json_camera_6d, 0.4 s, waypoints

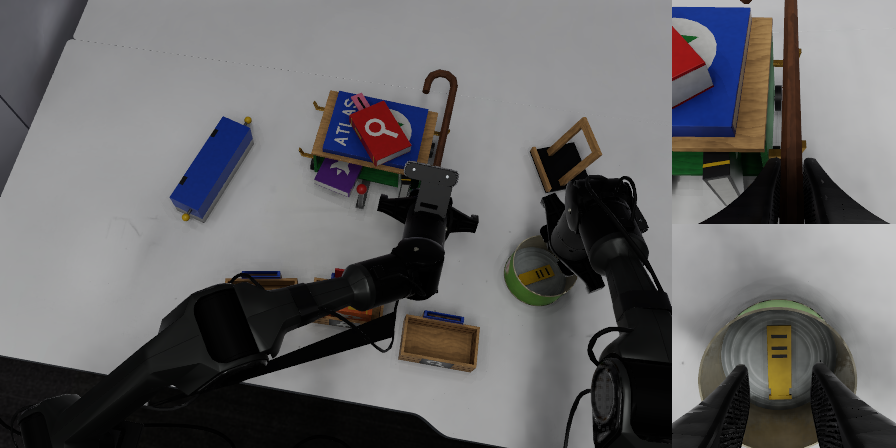R 338 47 902, 16 32 93, 33 87 -36, 30. L 148 -51 942, 21 -49 85, 97 22 -11, 12. Camera 944, 0 -38 -92
{"right": {"position": [0.338, 0.047, 0.902], "rotation": [0.931, -0.364, -0.033, 0.329, 0.874, -0.358], "gripper": 0.030}, "left": {"position": [0.148, -0.051, 0.942], "rotation": [0.134, -0.844, -0.519, 0.969, 0.221, -0.108], "gripper": 0.012}}

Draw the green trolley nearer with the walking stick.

{"right": {"position": [0.338, 0.047, 0.902], "rotation": [0.928, -0.371, -0.037, 0.334, 0.870, -0.363], "gripper": 0.030}, "left": {"position": [0.146, -0.043, 0.965], "rotation": [0.146, -0.848, -0.509, 0.970, 0.225, -0.097], "gripper": 0.000}}
